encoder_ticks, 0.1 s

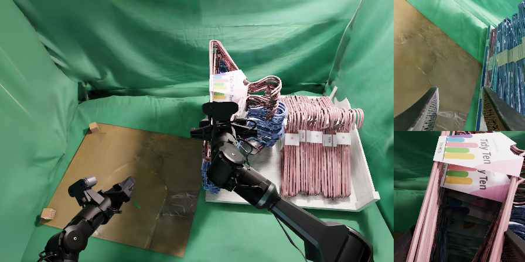R joints 52 106 -109 -51 61 59, 404 -8 341, 87 2 -50, 2 -100 0, 68. L joints 6 45 -36 -32 34 0, 257 267 241, 83 -23 -51, 15 -80 59, 41. Camera 2 3 910, 54 8 -84, 3 -100 -8
2645,3255,806,1469,2747,2716,68,2115,2558,1633,1679,2439,2049,41

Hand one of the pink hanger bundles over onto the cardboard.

2648,3253,697,1480,2787,2659,27,2151,2633,1561,1559,2494,2070,39
